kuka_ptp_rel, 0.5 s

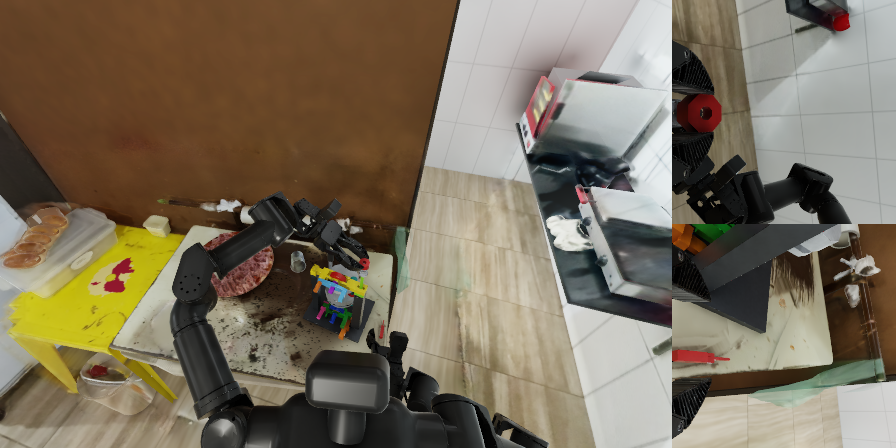R joints 2 -50 47 -137 -59 5 -65, 386 -141 81, 85 2 -52, -8 -98 -18, 64. L joints 67 147 81 -79 75 15 -72, 456 -43 422, -34 -80 -50, -92 39 0, 31. Camera -121 26 1207, 68 1 -73, 4 -100 2

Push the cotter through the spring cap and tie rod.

R: PTP_REL {A1 -1.58, A2 3.71, A3 1.60, A4 2.24, A5 3.15, A6 2.93, A7 -4.60}
R: GRIP(63.5)
L: GRIP(0.0)
